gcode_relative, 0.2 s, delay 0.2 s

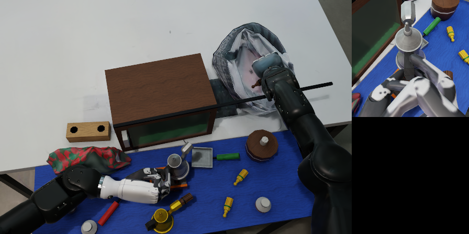R 676 -298 116, 5 17 -98, 98 18 8, 17, tips -74 90 151, -80 132 160, -83 101 130, -110 121 131, -97 103 84. L 403 33 141, 50 -58 -65, -78 -63 -4, 12, tips 65 102 153, 68 139 158, 74 111 130, 101 133 132, 88 112 84. Camera 140 38 957, 46 -5 -89, -11 -99 0

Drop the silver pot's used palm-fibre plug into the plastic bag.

T1 G91 G1 X-0.4 Y0.3 Z-4.5 A0.0 B0.1 C-0.4 S0.0
T2 G91 G1 X0.0 Y0.0 Z0.0 A0.0 B0.0 C0.0 S0.0
